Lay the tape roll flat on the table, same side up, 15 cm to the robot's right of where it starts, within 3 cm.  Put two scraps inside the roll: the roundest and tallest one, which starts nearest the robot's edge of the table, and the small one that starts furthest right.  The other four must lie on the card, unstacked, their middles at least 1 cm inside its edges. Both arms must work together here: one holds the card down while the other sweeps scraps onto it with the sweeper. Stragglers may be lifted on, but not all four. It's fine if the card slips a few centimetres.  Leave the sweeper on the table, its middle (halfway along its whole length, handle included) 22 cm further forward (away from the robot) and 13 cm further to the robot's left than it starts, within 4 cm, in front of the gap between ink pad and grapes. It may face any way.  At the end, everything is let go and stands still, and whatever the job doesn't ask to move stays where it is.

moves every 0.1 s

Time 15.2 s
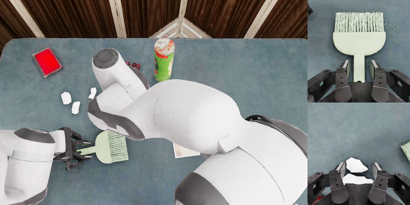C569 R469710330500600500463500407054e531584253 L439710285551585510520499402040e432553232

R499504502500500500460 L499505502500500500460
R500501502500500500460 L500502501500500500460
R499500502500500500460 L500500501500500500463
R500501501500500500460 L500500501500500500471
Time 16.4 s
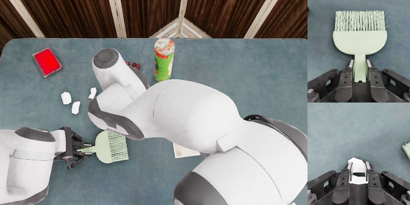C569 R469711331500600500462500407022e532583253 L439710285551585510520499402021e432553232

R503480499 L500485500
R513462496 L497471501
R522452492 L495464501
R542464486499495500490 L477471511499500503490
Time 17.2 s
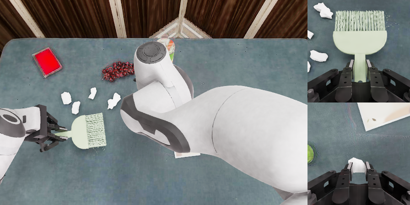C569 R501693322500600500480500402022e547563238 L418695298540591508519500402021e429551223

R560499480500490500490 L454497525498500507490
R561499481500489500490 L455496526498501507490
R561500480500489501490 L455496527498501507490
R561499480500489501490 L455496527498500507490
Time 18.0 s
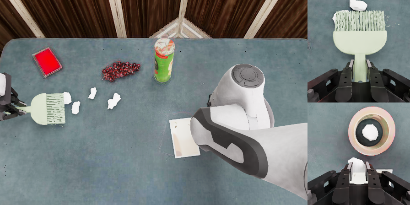C569 R550694308500600500510500401022e560554222 L381692319520598504518500402021e422558240

R551508484500490500490 L466498519498500505490
R535509489500493500490 L477499513498501503490
R523507492501496500490 L483499510499501502490
R508504496 L493499504
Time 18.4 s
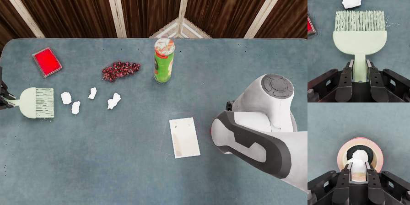C569 R567697303500600500521500402022e563553221 L370691326514599502518499402021e420561246

R502501498 L498500501
hold
hold
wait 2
R500504498
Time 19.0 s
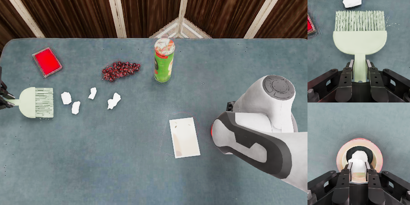C569 R567697303500600500521500402022e564553221 L370691326514599502518499402021e420562246

R501509498
R501514500
R501516501
R501515501
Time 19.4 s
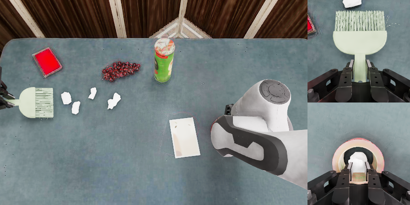C569 R567702303499600500521500402022e565555225 L370691326514599502518499402021e420562246

R501513501
R501507501500500499514
R500502501500500500509
R500499501500500500509
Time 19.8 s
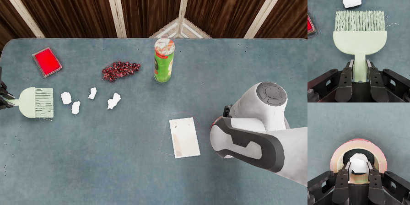C569 R567705303500600500521500402031e565556227 L370691326514599502518499402021e420562246

hold
hold
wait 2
R501489500
R501478500
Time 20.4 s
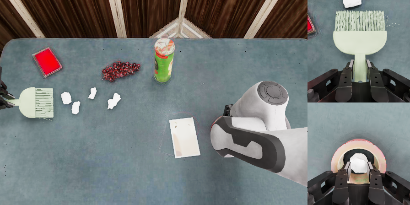C569 R568702303500600500521500402031e565555225 L370691326514599502518499402021e420562246

R496461497500499500500
R491453494500497501500
R479469486503487505500
R471490480505478509500
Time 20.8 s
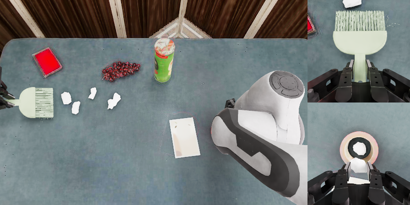C569 R562687300495600502535504406031e560550209 L370691326514599502518499402021e420562246

R465507474505475511469
R464504476506475510469
R464501479506476510472
R466505477506476510478
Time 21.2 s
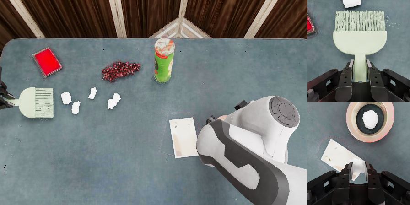C569 R548689291481598505563516424022e557549203 L370691326514599502518499402021e420562246

R475514482506475510478
R480519487507475510478
R489528494506477510490
R494533498505479509490
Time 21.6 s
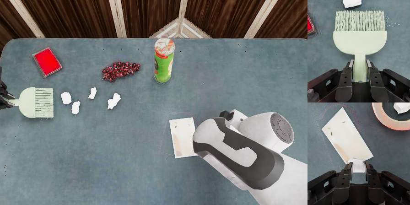C569 R538698284464593502584533458022e557550209 L370691326514599502518499402021e420562246

R499527502504485506490
R500519502502490504490
R500507501501495502490
R500503501
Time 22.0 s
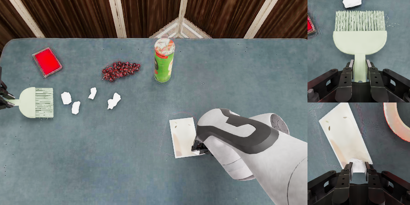C569 R538705284459591500587539470022e557553220 L370691326514599502518499402021e420562246

hold
hold
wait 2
R503490502
R506479504
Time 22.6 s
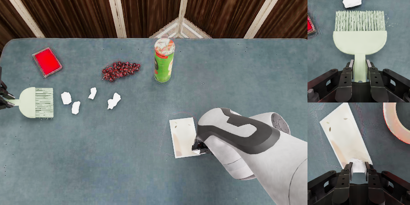C569 R538703285459591500587539470022e558552218 L370691326514599502518499402021e420562246

R520468513500503494490
R533467518499505489490
R547483527497507481490
R555497532496510476490
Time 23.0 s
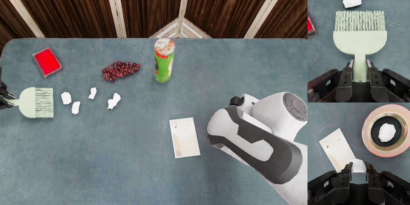C569 R554692295478598502590521462022e560550210 L370691326514599502518499402021e420562246

R550507530497509477490
R539507524498507481490
R522512513499504489490
R509519506499501496490
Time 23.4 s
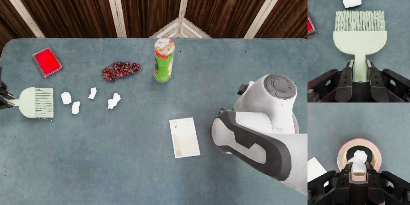C569 R567697303500600500589500454022e562553220 L370691326514599502518499402021e420562246

R501521501
R501516502
R501506501501500500525
R501501500501500500525
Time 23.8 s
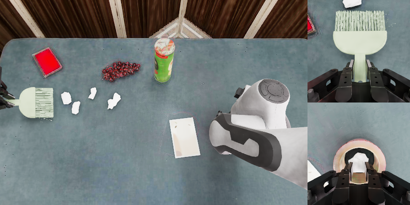C569 R567702303500600500589500454022e563555225 L370691326514599502518499402021e420562246

R501498500500500500525
R501498499500500500516
R501499499500501500507
hold
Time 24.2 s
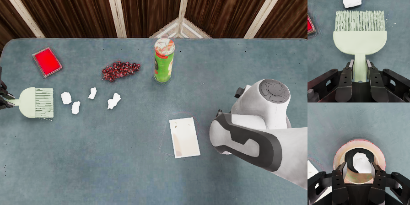C569 R567702303500600500589500454047e563555225 L370691326514599502518499402021e420562246

hold
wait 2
R500490500
R500480500
R493466494500499502500
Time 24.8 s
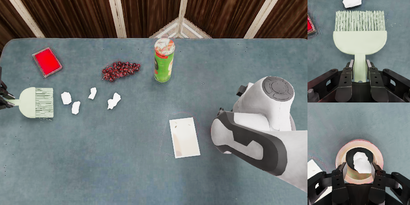C569 R567698303500600500589500454047e562554222 L370691326514599502518499402021e420562246

R485460489500498504500
R465476477500496509500
R451495468501494514500
R445512464501493517460
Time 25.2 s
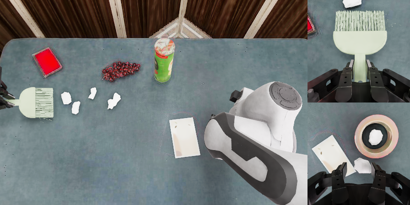C569 R554688295487599500590511459047e560549206 L370691326514599502518499402021e420562246

R450512467502493517460
R465524479502494516460
R478538488503494515466
R495539498502496510475
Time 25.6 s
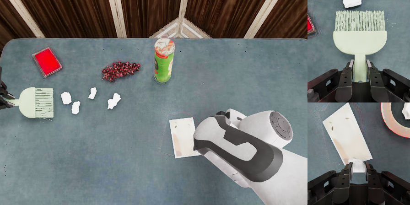C569 R539701283464593500588535469022e558551212 L370691326514599502518499402021e420562246

R498527504501498507478
R498507506501499504478
R498501501500499502478
hold
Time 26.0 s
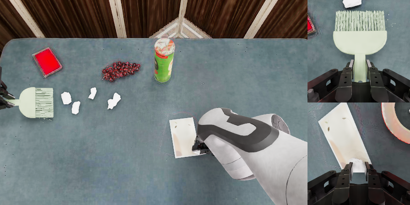C569 R538705284459591500587539470022e557553220 L370691326514599502518499402021e420562246

hold
hold
hold
R501490502
R503481504
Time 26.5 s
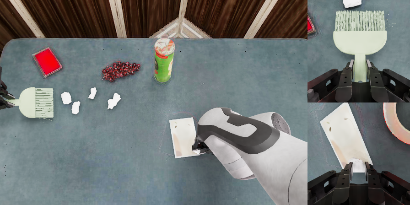C569 R538702285459591500587539471022e557552218 L370691326514599502518499402021e420562246

R513472512500501495490
R522472519500501490490
R534485530499501481490
R542498537498501476490
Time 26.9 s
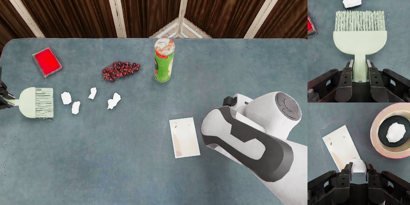C569 R549693295477597501593522469022e560551212 L370691326514599502518499402021e420562246

R541507535498501477490
R534507530499502481490
R519509517500501489490
R507514507500500495490
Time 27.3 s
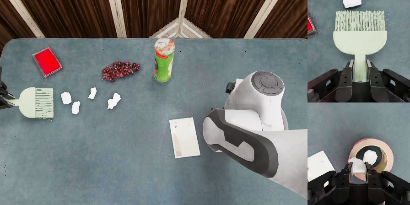C569 R561696305500600500595500468022e560553221 L370691326514599502518499402021e420562246

R498512502500500500524
R497504503500500500524
R493499504500500500524
R491500503500500500516
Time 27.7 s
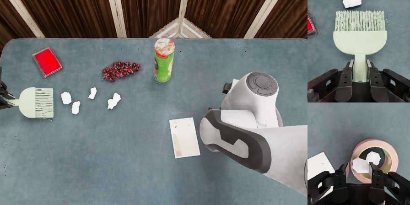C569 R559698306500600500595500468043e559554224 L370691326514599502518499402021e420562246

R491503503500500500507
R492505503
R495507503
R498508502
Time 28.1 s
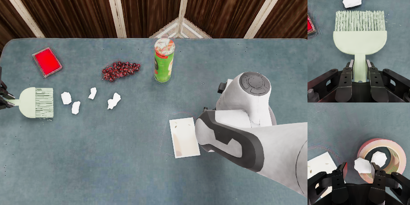C569 R556700307500600500595500468046e559555225 L370691326514599502518499402021e420562246

R501508501
R501508501
R500509501
R500510501
